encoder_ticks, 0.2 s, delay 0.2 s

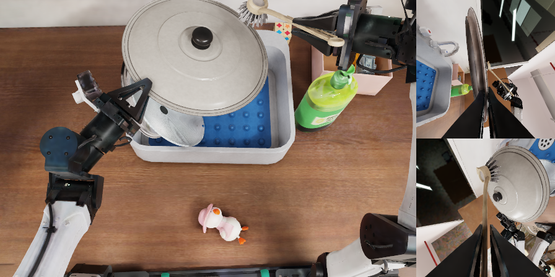R joints -5 99 123 -66 -62 82, 394 -144 443, 44 84 -31, -59 0 -81, 14. L joints -5 67 35 41 36 -89, 355 118 333, 74 -65 13, -17 0 99, 5. Camera 31 16 894, 36 -2 -93, -3 -100 1
1989,3178,3449,1295,1346,2980,14,1992,2812,2448,2515,2462,1035,5

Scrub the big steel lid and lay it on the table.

2124,3196,3271,1605,1464,3230,0,1992,2812,2448,2516,2466,1035,0
